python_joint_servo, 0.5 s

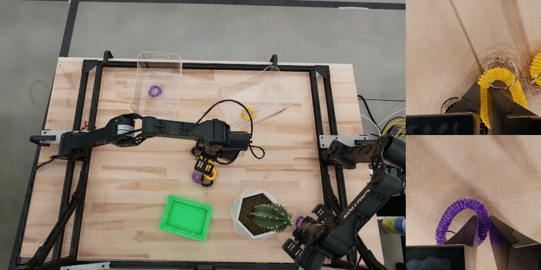R joints 60 102 64 -54 -1 -76, -255 -318 40, 3 -2 -100, -72 70 -4, 9. L joints 2 145 125 -71 0 24, 9 -20 19, 0 0 -100, -92 39 0, 4. Camera -214 21 981, 29 -1 -96, 1 -100 1
right.servo_j([1.052, 1.780, 1.110, -0.944, -0.019, -1.329])
right.gripper.move(0.009)
left.servo_j([0.033, 2.531, 2.182, -1.231, 0.007, 0.415])
left.gripper.move(0.004)

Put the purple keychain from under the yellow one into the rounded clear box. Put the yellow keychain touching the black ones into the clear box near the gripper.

right.servo_j([1.051, 1.745, 1.176, -1.047, -0.019, -1.329])
right.gripper.move(0.000)
left.servo_j([0.035, 2.450, 2.238, -1.324, 0.007, 0.417])
left.gripper.move(0.000)
